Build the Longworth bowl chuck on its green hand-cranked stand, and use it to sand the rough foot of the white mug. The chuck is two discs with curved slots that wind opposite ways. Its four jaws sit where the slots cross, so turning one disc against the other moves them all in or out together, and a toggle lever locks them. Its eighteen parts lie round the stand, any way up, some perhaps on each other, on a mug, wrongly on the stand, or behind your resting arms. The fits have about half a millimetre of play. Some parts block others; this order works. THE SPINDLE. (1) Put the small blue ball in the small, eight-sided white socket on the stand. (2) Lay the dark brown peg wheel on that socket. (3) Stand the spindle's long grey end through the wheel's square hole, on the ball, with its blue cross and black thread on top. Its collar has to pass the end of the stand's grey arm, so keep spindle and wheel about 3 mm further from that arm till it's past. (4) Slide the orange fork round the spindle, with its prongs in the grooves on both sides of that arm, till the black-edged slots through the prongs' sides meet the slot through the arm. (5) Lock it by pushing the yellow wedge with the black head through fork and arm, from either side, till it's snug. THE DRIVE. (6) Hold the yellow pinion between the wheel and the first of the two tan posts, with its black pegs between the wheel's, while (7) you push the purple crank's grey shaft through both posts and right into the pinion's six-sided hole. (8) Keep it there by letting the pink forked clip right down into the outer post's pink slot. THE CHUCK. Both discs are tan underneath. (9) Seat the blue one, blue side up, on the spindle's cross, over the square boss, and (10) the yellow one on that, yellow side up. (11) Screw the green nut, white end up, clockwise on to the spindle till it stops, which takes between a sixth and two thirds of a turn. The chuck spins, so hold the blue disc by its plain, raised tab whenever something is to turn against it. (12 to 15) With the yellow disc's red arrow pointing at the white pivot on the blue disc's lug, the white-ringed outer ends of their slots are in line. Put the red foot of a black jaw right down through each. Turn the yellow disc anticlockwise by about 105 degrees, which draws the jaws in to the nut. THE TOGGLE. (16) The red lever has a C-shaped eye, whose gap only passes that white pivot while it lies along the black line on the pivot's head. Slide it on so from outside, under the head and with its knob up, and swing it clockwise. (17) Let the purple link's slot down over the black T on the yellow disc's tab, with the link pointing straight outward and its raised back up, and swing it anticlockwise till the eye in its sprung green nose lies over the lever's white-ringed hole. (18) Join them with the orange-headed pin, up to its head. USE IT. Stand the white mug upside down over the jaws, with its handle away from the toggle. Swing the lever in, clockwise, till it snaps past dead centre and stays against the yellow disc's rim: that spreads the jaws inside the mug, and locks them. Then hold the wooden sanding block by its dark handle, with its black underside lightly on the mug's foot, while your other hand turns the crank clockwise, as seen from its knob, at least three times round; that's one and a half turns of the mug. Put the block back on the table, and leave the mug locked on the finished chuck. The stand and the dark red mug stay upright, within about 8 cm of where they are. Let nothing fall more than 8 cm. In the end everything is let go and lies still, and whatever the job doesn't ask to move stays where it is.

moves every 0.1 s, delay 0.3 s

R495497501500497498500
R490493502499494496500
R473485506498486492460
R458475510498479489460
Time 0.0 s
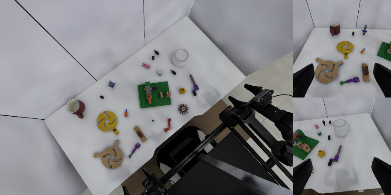C579 R612691301447551567581508558100 L488686205442547567575499566100

R441471515499473488460
R432472519499471488466
R426480521499471489479
R423487522499472490493
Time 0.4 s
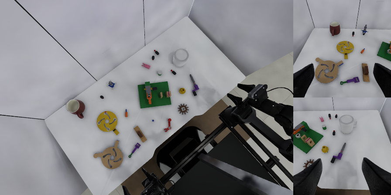C579 R602687304443562554569501572054 L488686205442547567575499566100

R423497521499474492500
R423504521499476493500
R424513519499478494500
R426519518499480495500
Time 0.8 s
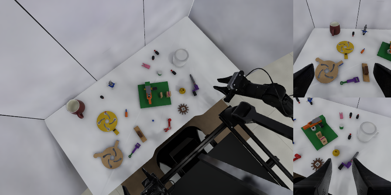C579 R578684310439573532544497590033 L488686205442547567575499566100

R428527515499481496500
R430532513499482496500
R434538510500483497500
R437543508500484497500
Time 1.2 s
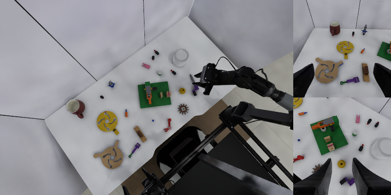C579 R555693316442580514521498598033 L488686205442547567575499566100

R441548505500486497500
R444552503500487497500
R451553501500488498500
R455554500500488498500
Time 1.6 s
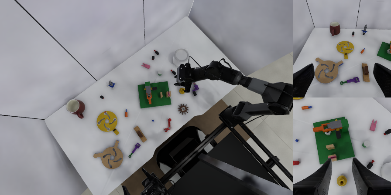C579 R535709318446584501503501600033 L488686205442547567575499566100

R466542499501491499500
R474530499501493500500
R484514500502496501500
R489503501
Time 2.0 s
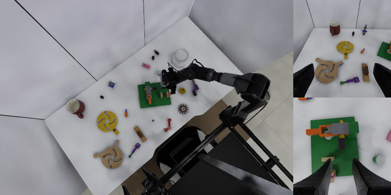C579 R522728318452587493490503599033 L488686205442547567575499566100

R492498501
R493496501
R494497501
R494497501
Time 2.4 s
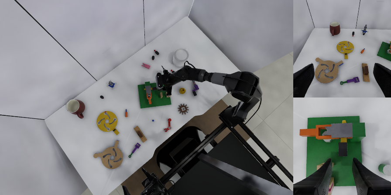C579 R520732317452587491487503599033 L488686205442547567575499566100

R495498501
R497499500
hold
hold
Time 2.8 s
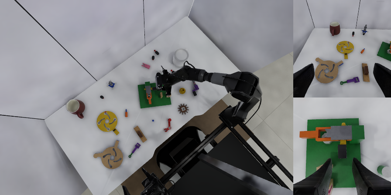C579 R518732318451587492487502599033 L488686205442547567575499566100

hold
R498503500
R496505499499500501500
R492511498499501502500
R489513498
R489513498500501502500
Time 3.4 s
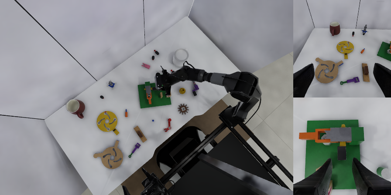C579 R518732318451587492487501599033 L488686205442547567575499566100

R493509499
R494507500
R495506500
R495507499
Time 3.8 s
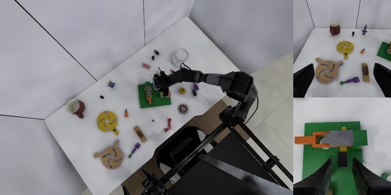C579 R514737317449586492488502599033 L488686205442547567575499566100

R495507499
R496506499
R496505500
R497505500
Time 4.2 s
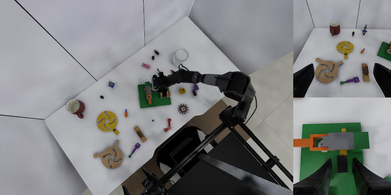C579 R513739317449586492488501599033 L488686205442547567575499566100

R498503500
hold
hold
hold
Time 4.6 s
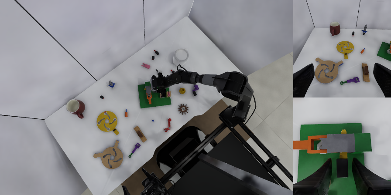C579 R512741317449586492488501599033 L488686205442547567575499566100

hold
R500499500500500501476
R500500500500500501476
R500500500500500500488
R501500500500500500492
